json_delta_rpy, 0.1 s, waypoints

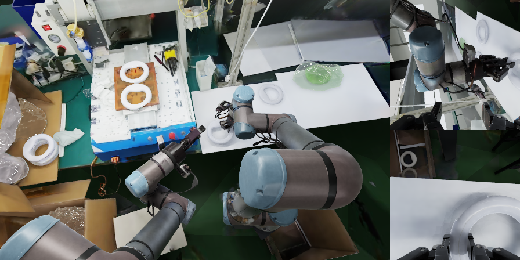R 402 -396 44, 1 1 -100, 34 94 1, 26. L 380 -193 278, 27 -94 -21, 14 26 -96, 60. Camera 93 -1 1033, 36 -22 -91, -51 -86 0

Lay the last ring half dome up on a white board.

{"right": {"position": {"x": -0.8, "y": 0.3, "z": -1.5}, "rotation": {"roll": -0.1, "pitch": 0.3, "yaw": -0.4}, "grip": 0.00}, "left": {"position": {"x": 0.0, "y": -0.7, "z": -0.1}, "rotation": {"roll": 0.1, "pitch": 0.1, "yaw": 0.0}}}
